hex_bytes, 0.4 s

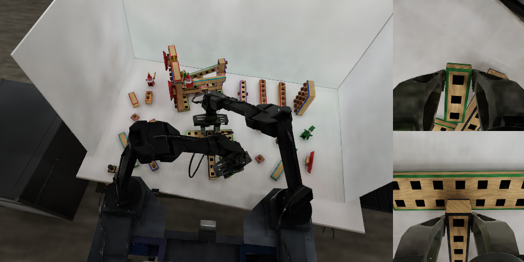R 68 942 522, 1 97 -24, 100 0 4, 31. L 144 910 328, 5 100 -1, -91 4 -40, 32. Camera 996, 1 87 50, 100 -1 0

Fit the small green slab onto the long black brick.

800800800800800800FFF99793256992189BAEDFFF
